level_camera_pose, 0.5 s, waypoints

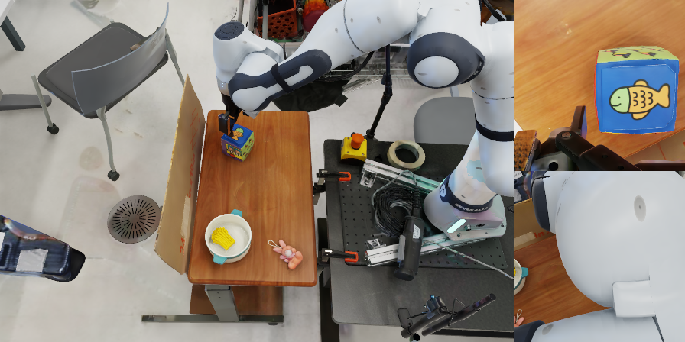R -60 956 748, 2 100 -2, -51 -1 -86, 88. Camera 1081, 0 85 52, 100 1 0
R485739437502600498449499414088

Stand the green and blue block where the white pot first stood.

R483756438500600500451500413088
